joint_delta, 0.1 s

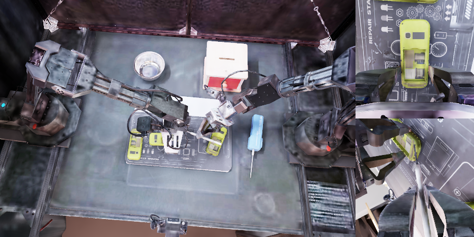R joints -14 6 51 107 36 -48, -29 -66 59, -40 70 -59, 26 -53 -80, 7. L joints -2 30 -1 -1 69 172, -38 30 24, -1 14 -99, 100 6 0, 46. Camera -293 4 865, 37 1 -93, 7 -100 2

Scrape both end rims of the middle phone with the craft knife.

R516428538510509487493 L498495497500507502455
